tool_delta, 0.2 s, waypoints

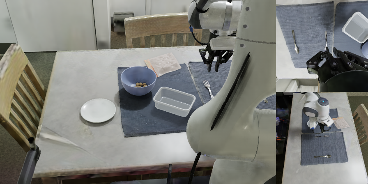R 304 709 1009, -1 100 0, -100 -1 -8, 26. Camera 837, 0 64 77, 100 0 0

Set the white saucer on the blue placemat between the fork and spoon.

R500564506485498500499
